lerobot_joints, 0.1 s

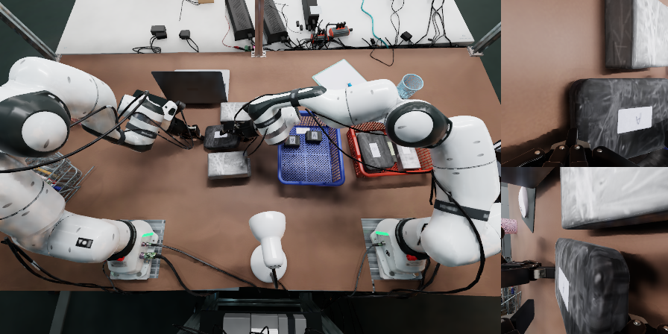R joints 18 63 48 -90 66 177 -34, 434 161 53, 2 82 -57, -1 -57 -82, 89. L joints -10 22 -6 -136 -77 142 54, 444 282 32, -1 -65 -76, 0 -76 65, 0. Camera -11 34 933, 32 2 -95, 0 -100 -2
{"right_j1.pos": 18.4, "right_j2.pos": 63.5, "right_j3.pos": 48.2, "right_j4.pos": -89.7, "right_j5.pos": 65.5, "right_j6.pos": 177.3, "right_j7.pos": -33.5, "right_grip.pos": 100, "left_j1.pos": -10.2, "left_j2.pos": 21.5, "left_j3.pos": -6.0, "left_j4.pos": -136.2, "left_j5.pos": -77.4, "left_j6.pos": 142.1, "left_j7.pos": 54.3, "left_grip.pos": 0}

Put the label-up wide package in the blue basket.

{"right_j1.pos": 19.2, "right_j2.pos": 57.8, "right_j3.pos": 46.4, "right_j4.pos": -92.3, "right_j5.pos": 65.0, "right_j6.pos": 175.2, "right_j7.pos": -28.9, "right_grip.pos": 100, "left_j1.pos": -10.0, "left_j2.pos": 21.3, "left_j3.pos": -5.8, "left_j4.pos": -136.5, "left_j5.pos": -77.3, "left_j6.pos": 141.9, "left_j7.pos": 54.4, "left_grip.pos": 0}
